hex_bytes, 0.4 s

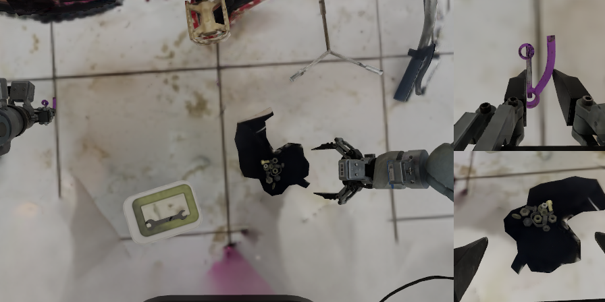R 211 883 -18, -71 71 -3, -4 0 100, 100. L -442 963 133, -1 97 25, 100 0 1, 25. Camera 1001, 1 100 3, 100 -1 0

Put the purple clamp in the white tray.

8008008008008008000108557FD6FC800802800FFF
